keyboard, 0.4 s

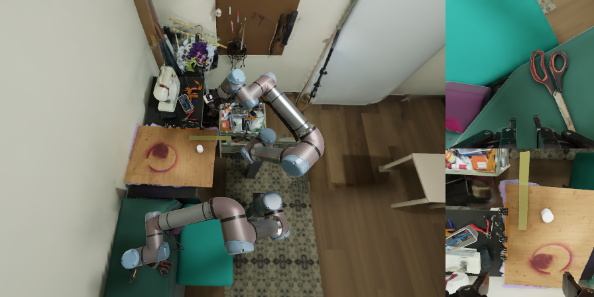R -80 1025 671, -49 87 1, -1 1 -100, 88. L -403 1331 -104, 1 100 0, -48 1 -88, 23. Camera 1450, 0 93 38, 100 0 0

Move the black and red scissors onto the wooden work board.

L> a2 f17 s16 q4 z12
